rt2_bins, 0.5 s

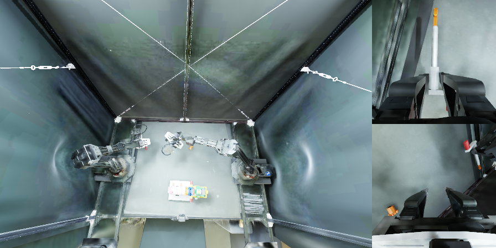R 189 110 102, 4 44 -90, 52 76 39, 47. L 184 334 57, 33 9 -94, 25 -97 0, 15. Camera -196 16 1252, 43 -2 -90, 1 -100 3

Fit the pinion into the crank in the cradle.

0 124 76 131 84 129 146 71 108 113 131 127 129 81 255
